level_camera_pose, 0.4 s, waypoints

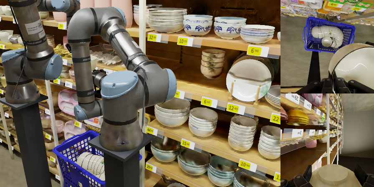R -299 414 1331, -62 -1 79, -79 -1 -62, 88. L -348 348 1358, 3 97 -24, 87 -15 -48, 4. Camera 485, 0 38 93, 100 0 0
R425604583438499579421499438088 L413587589503597476587485452004

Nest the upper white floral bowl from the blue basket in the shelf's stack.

R425603583438498579421499438088 L413585590503597476587485452028
